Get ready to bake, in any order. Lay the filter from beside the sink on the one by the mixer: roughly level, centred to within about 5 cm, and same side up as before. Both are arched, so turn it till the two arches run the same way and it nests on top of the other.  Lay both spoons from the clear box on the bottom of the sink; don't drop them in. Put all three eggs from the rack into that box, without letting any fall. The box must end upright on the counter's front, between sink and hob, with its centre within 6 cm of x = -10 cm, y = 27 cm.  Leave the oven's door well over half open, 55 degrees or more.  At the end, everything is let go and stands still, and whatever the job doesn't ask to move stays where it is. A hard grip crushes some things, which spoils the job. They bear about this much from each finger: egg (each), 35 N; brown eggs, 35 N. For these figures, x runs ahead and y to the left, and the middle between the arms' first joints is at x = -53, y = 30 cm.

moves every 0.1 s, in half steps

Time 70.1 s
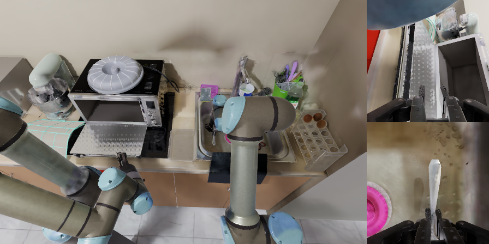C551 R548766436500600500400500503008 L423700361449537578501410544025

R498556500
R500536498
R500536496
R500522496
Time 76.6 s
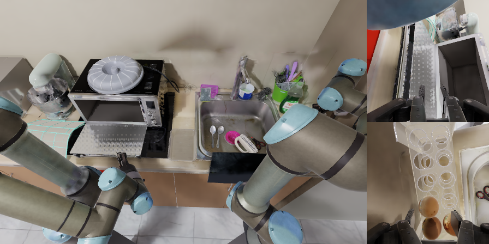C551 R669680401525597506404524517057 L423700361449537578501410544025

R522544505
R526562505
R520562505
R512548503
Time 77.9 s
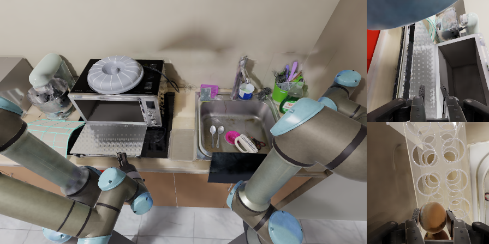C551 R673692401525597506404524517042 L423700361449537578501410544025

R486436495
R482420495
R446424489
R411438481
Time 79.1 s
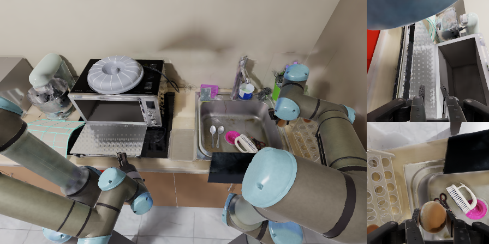C551 R613683396523597507404522516042 L423700361449537578501410544025

R353534516502498504500
R353538516502498506500
R351538518502498506500
R351538518502498506500
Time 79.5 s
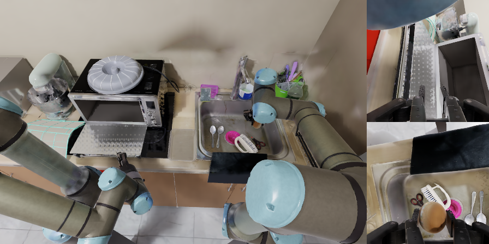C551 R587689399520598508403518515042 L423700361449537578501410544025

R351538516502498506500
R351536516504498506500
R351536518502496506500
R353536518502496506500
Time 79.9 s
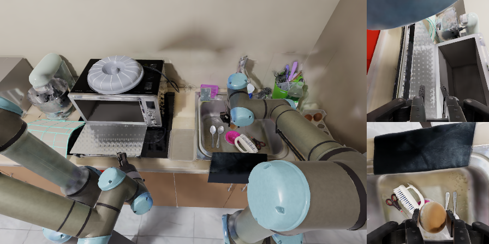C551 R559696402516598510402514513042 L423700361449537578501410544025

R351536518502498506500
R351536516504498506500
R351536518502498504500
R351536518502498504500
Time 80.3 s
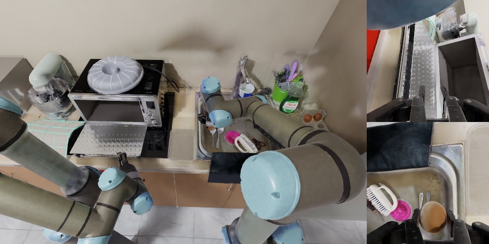C551 R532703405512599511401511512042 L423700361449537578501410544025

R351536518502498506500
R351536516504498506500
R363550513
R373562507502498502500
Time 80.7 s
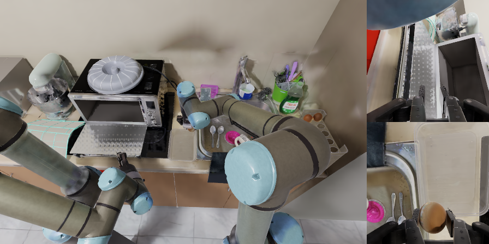C551 R506711408509599513401508511042 L423700361449537578501410544025

R408564501
R432556498
R468534496
R486514499
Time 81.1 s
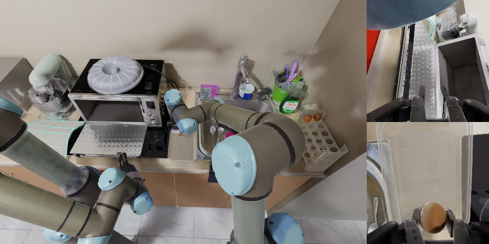C551 R495719408509599513401507510042 L423700361449537578501410544025

hold
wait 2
R502522500
R504542500
R504558498500502500500
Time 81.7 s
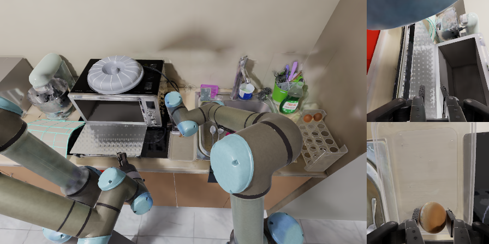C551 R495724408508599513401507510042 L423700361449537578501410544025

R504556498
R502542498
R502530500
R502514500
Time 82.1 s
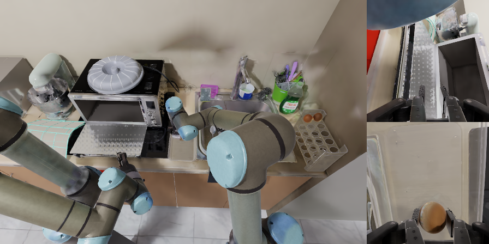C551 R496730407509599513401507511042 L423700361449537578501410544025

R502508500
hold
hold
hold
R500502500500500500512
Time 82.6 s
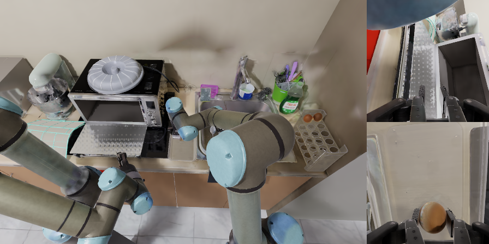C551 R496731407509599513401507511042 L423700361449537578501410544025

R500502498500500500512
R502476500500500500512
R504450500
R536418502500502500500
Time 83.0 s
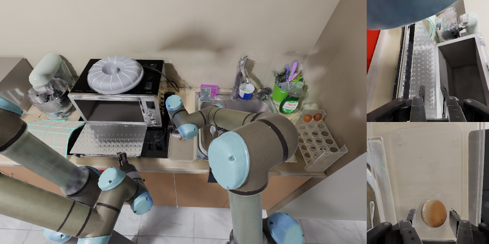C551 R497726407509599513401507511053 L423700361449537578501410544025

R566410499500506500500
R612424498502510498500
R630444495502512498500
R648458496502512496500
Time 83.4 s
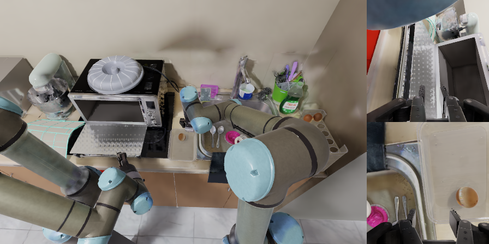C551 R516714407511599513402508517053 L423700361449537578501410544025

R646454498502512496500
R646456496502512496500
R646456496502512498500
R646458496502512498500
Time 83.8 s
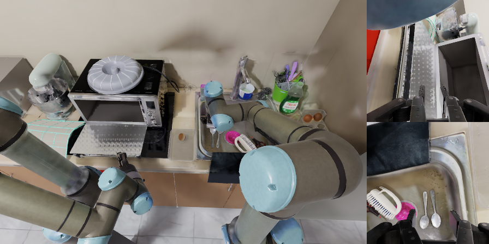C551 R543706406514598513404510525053 L423700361449537578501410544025

R646456496502512496500
R647456494502512496500
R647456494502512496500
R647458494502512498500
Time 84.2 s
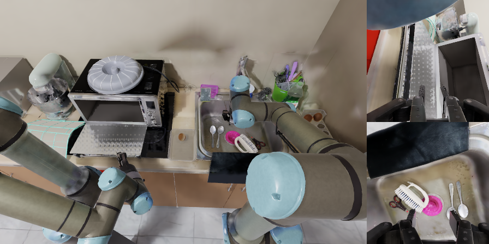C551 R570698406517598513406512532053 L423700361449537578501410544025

R644458495500512498500
R646458496500512496500
R646456496502512496500
R646456496502512496500
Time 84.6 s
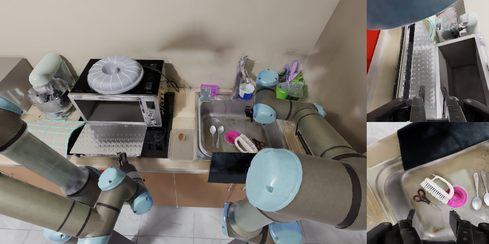C551 R597691405520597512409514539053 L423700361449537578501410544025

R646456496502512498500
R646456498502512496500
R646456496504512496500
R648464502502510496500
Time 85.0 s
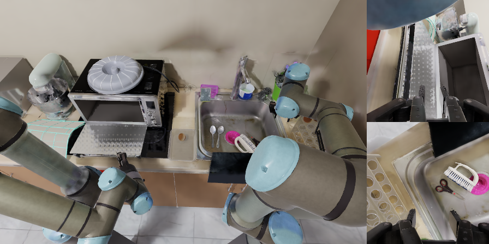C551 R624683404523597512413515546053 L423700361449537578501410544025

R650474508502508498500
R645492520
R639504525
R611510526
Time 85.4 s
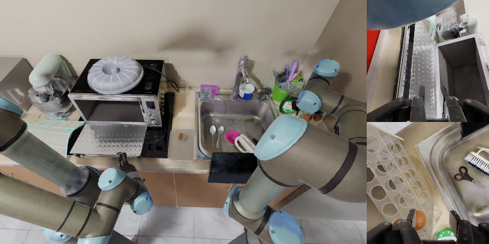C551 R650682407524596512414516549053 L423700361449537578501410544025

R587510521
R541504512
R518502507
hold
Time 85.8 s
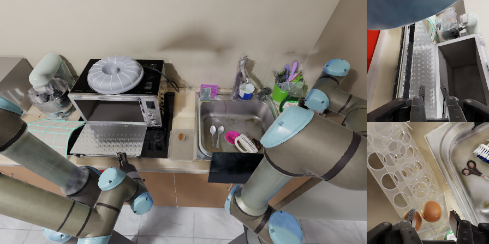C551 R658683409524596512414515549053 L423700361449537578501410544025

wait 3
R504522502
R508546502
R512562505
R514560505
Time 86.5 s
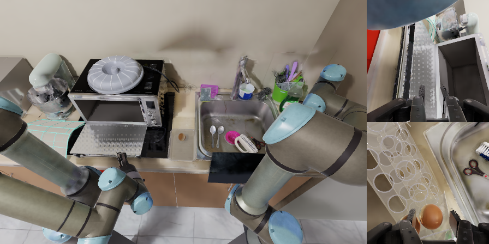C551 R659690410524596512414515549053 L423700361449537578501410544025

R512546505
R510536503
R504516500500500500488
R502508500500500500488
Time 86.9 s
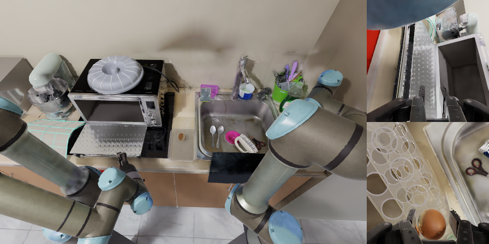C551 R661696411524596512414515549053 L423700361449537578501410544025

R500500498500500500488
hold
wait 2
R496482498
R494466496
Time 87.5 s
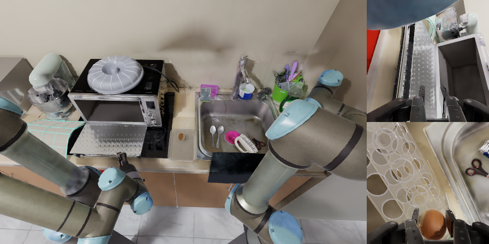C551 R660695410524596512414515549042 L423700361449537578501410544025

R486436493
R482420493
R445424487
R411440481
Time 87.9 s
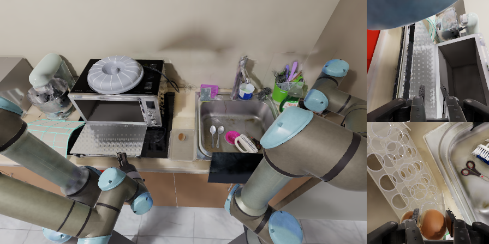C551 R657683409524596512414515549042 L423700361449537578501410544025

R369472477
R357492477
R347512478498498500500
R349516478498496502500
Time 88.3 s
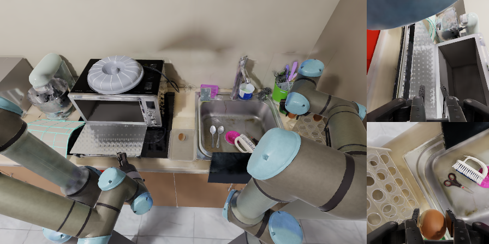C551 R628681405524596512414515548042 L423700361449537578501410544025

R349522480498492502500
R349526480500490502500
R349530482498488502500
R351532484498488504500
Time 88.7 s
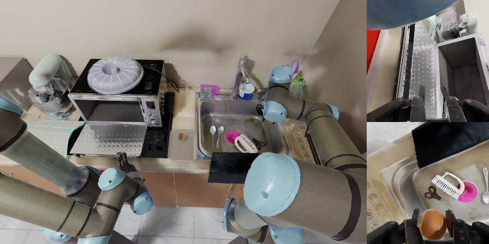C551 R601686401521597512411514542042 L423700361449537578501410544025

R351536484498486504500
R351536484498486504500
R351536484498486504500
R351536486498486504500
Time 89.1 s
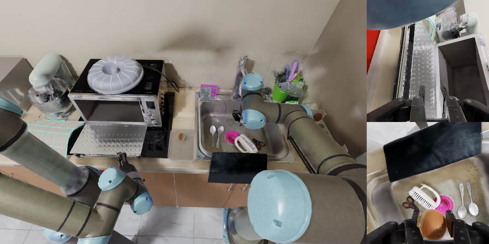C551 R573692398518598513407513534042 L423700361449537578501410544025

R351540484498486504500
R351538486498486504500
R351538484498486504500
R351536486498486504500
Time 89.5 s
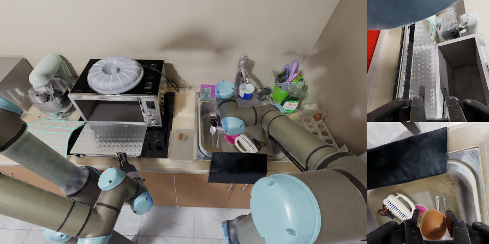C551 R546699395514598513404511525042 L423700361449537578501410544025

R349538486498486504500
R349536486498486504500
R349536486498486504500
R351536484498484504500
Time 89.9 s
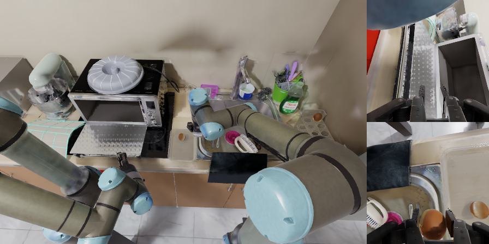C551 R519706393511599513402509516042 L423700361449537578501410544025

R360550487500488504500
R372562487500490504500
R404564491
R432558492
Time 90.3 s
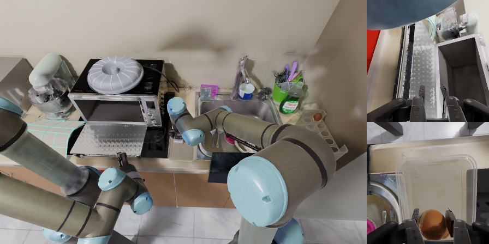C551 R498716391508599513401507511042 L423700361449537578501410544025

R468534496
R486514499
hold
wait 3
R500522502
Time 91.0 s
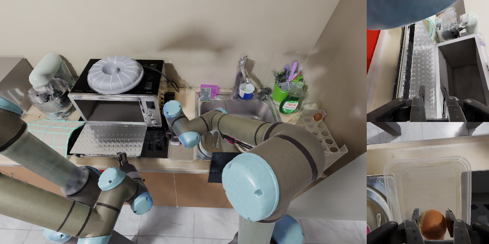C551 R495719390508599513401507511042 L423700361449537578501410544025

R500544502
R500558502
R500556500
R500542500
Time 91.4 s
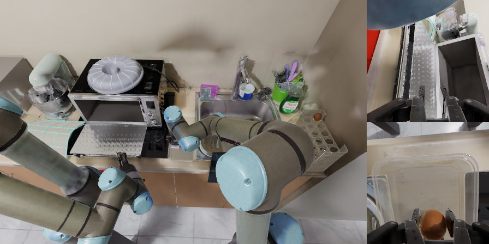C551 R495728391508599513401507511042 L423700361449537578501410544025

R500530500
R500514500
R502508500
hold
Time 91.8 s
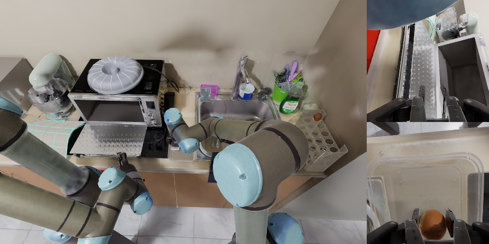C551 R495731391508599513401507511042 L423700361449537578501410544025

hold
hold
R500500498500500500512
R500500498500500500512
R502474498500500500512
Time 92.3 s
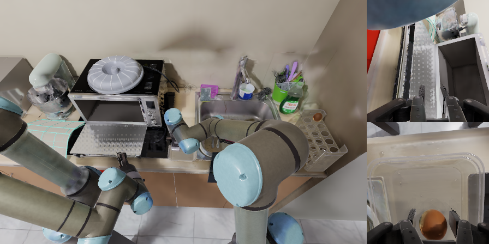C551 R495730390508599513401507511053 L423700361449537578501410544025

R504448500
R536420504500502500500
R568412508500504498500
R612424512500508498500
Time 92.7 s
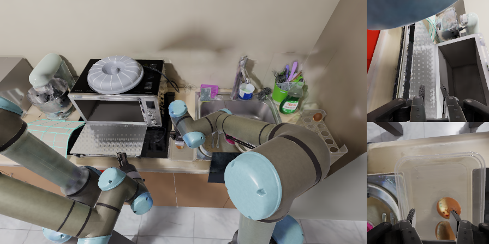C551 R503718391509599512401507513054 L423700361449537578501410544025

R632444513500508498500
R647458514500510500500
R645458514500510500500
R645458514500510500500
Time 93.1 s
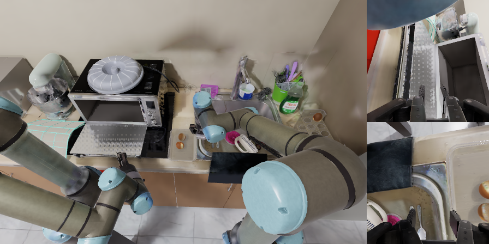C551 R529709394510599512402508519054 L423700361449537578501410544025

R645458514500510498500
R648458512498510498500
R648458512498510498500
R648460512500510500500
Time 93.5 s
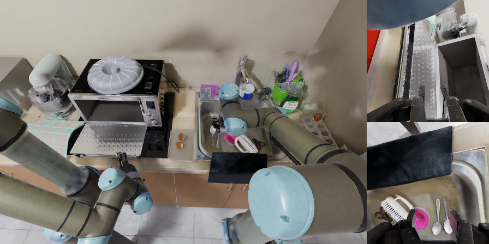C551 R556702396512599510404509525054 L423700361449537578501410544025

R645458514500510500500
R645458514500510500500
R645458514500510498500
R645458514500510498500
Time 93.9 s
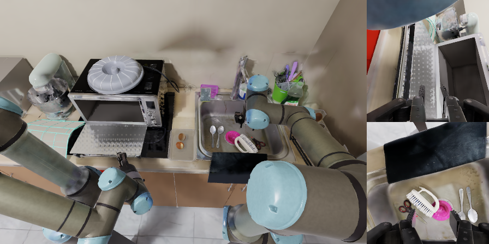C551 R583695399513599510405510531054 L423700361449537578501410544025

R645458514500510498500
R647456516500510500500
R647458514500512500500
R645458516500512498500
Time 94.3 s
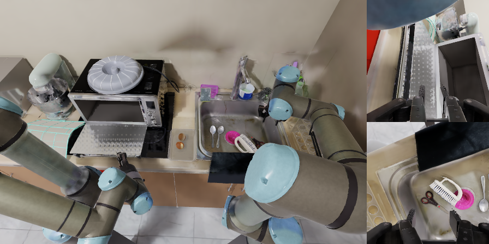C551 R609687402515599508408511537054 L423700361449537578501410544025

R645460514500510498500
R645460514500510498500
R647460514498510500500
R647468518498510500500
